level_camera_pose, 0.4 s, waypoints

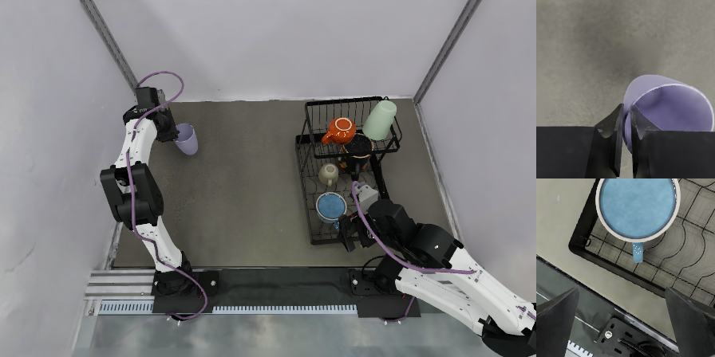R 212 808 274, -43 72 55, 85 11 51, 84. L -354 819 625, -5 81 58, 96 -12 25, 5. Camera 962, -3 88 48, 100 3 0
R553702319457572555585511551084 L411705406495581558596488525005

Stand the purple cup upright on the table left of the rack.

R556707320464576554585502553085 L408709409490581558596494526000
